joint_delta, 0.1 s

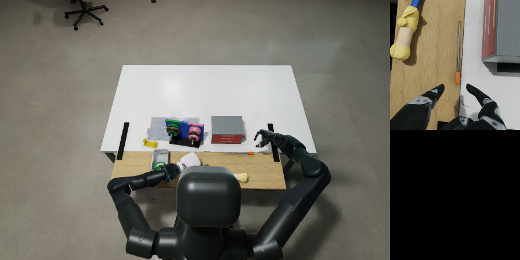R joints -92 -58 118 23 52 2 8, 547 -282 135, -10 38 -92, 99 9 -8, 32, tips 8 89 174, 9 141 188, -5 90 119, -23 94 124, -42 95 121. L joints -52 40 -61 -21 55 9 -33, 422 57 72, 33 5 -94, 47 -88 12, 37, tips -14 107 165, -14 168 173, 1 110 113, 22 112 112, 38 116 113. Camera -89 12 1257, 53 4 -85, 4 -100 -1

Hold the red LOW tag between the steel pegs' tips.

R500500500500500500500497t500500500i500501500l500500500 L542473545481479548444509t500500500i500501500l500500500
